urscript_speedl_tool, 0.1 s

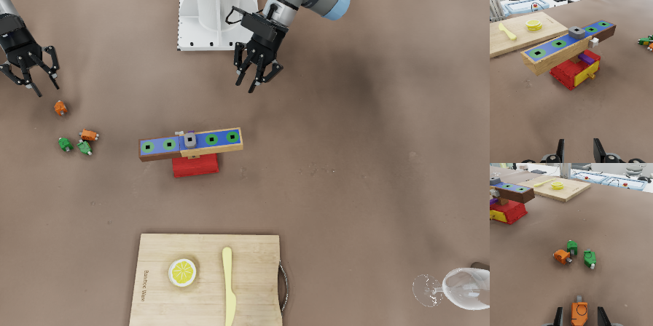R -492 735 520, 40 66 -64, -85 0 -53, 44. L 29 715 533, -39 73 -56, -82 0 57, 38. Camera 803, 4 92 39, 100 -4 0

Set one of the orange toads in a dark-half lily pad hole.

speedl(in_tool([-0.031, 0.004, 0.022, -0.05, 0.00, 0.05]), a=5) # right
rq_move(146) # right
speedl(in_tool([0.000, 0.000, 0.000, 0.00, 0.00, 0.00]), a=5) # left
rq_move(146) # left
